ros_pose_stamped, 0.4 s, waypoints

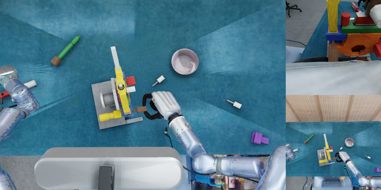R 350 -37 152, -17 82 -55, 98 20 -1, 17, tips -14 95 111, -33 107 139, -35 76 91, -47 74 74, -61 70 60. L 451 480 52, -22 -9 -97, 81 54 -23, 36, tips 10 93 121, 30 119 147, 31 83 91, 43 84 73, 56 79 58. Camera 235 -33 1152, 16 0 -99, 1 -100 0
right_pose: {position: {x: 0.3496, y: -0.0369, z: 0.1520}, orientation: {x: -0.558, y: -0.679, z: -0.297, w: 0.372}}
right_gripper: {position: 0.0170}
right_thumb: {thumb_x: -0.0142, thumb_y: 0.0954, thumb_z: 0.1106}
right_index: {index_x: -0.0326, index_y: 0.1070, index_z: 0.1391}
right_middle: {middle_x: -0.0347, middle_y: 0.0763, middle_z: 0.0909}
right_ring: {ring_x: -0.0471, ring_y: 0.0742, ring_z: 0.0743}
right_little: {little_x: -0.0606, little_y: 0.0695, little_z: 0.0601}
left_pose: {position: {x: 0.4514, y: 0.4796, z: 0.0523}, orientation: {x: -0.469, y: -0.875, z: 0.092, w: 0.078}}
left_gripper: {position: 0.0356}
left_thumb: {thumb_x: 0.0096, thumb_y: 0.0931, thumb_z: 0.1210}
left_index: {index_x: 0.0302, index_y: 0.1186, index_z: 0.1471}
left_middle: {middle_x: 0.0306, middle_y: 0.0834, middle_z: 0.0908}
left_ring: {ring_x: 0.0429, ring_y: 0.0844, ring_z: 0.0726}
left_little: {little_x: 0.0564, little_y: 0.0789, little_z: 0.0582}

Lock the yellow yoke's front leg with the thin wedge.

right_pose: {position: {x: 0.3465, y: -0.0274, z: 0.1523}, orientation: {x: -0.558, y: -0.679, z: -0.299, w: 0.372}}
right_gripper: {position: 0.0000}
right_index: {index_x: -0.0326, index_y: 0.1068, index_z: 0.1391}
left_pose: {position: {x: 0.4515, y: 0.4796, z: 0.0521}, orientation: {x: -0.472, y: -0.873, z: 0.093, w: 0.077}}
left_gripper: {position: 0.0417}
left_thumb: {thumb_x: 0.0091, thumb_y: 0.0939, thumb_z: 0.1195}
left_index: {index_x: 0.0302, index_y: 0.1175, index_z: 0.1467}
